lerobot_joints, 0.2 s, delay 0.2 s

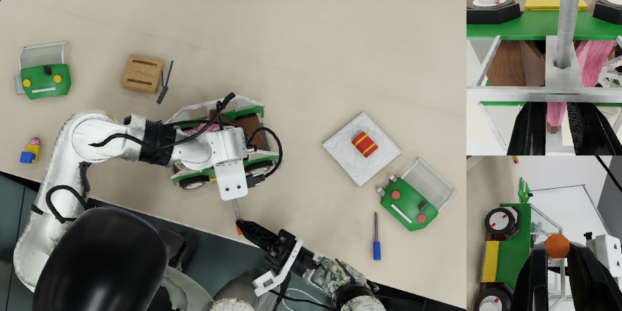R joints -61 -88 103 -12 -53 -25 -65, 177 -96 119, 17 99 -1, -1 1 100, 16. L joints -122 23 -103 6 -16 24 -73, 296 -10 125, 25 15 -96, -56 83 -2, 16. Camera 55 -128 928, 28 11 -95, 36 -93 0
{"right_j1.pos": -61.5, "right_j2.pos": -88.4, "right_j3.pos": 103.2, "right_j4.pos": -12.5, "right_j5.pos": -52.7, "right_j6.pos": -25.1, "right_j7.pos": -65.3, "right_grip.pos": 19, "left_j1.pos": -121.8, "left_j2.pos": 22.6, "left_j3.pos": -102.8, "left_j4.pos": 5.9, "left_j5.pos": -16.4, "left_j6.pos": 23.7, "left_j7.pos": -72.9, "left_grip.pos": 19}

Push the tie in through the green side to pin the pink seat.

{"right_j1.pos": -62.4, "right_j2.pos": -86.1, "right_j3.pos": 102.6, "right_j4.pos": -11.1, "right_j5.pos": -50.5, "right_j6.pos": -25.8, "right_j7.pos": -63.9, "right_grip.pos": 0, "left_j1.pos": -121.8, "left_j2.pos": 22.6, "left_j3.pos": -102.8, "left_j4.pos": 5.9, "left_j5.pos": -16.4, "left_j6.pos": 23.7, "left_j7.pos": -72.9, "left_grip.pos": 0}
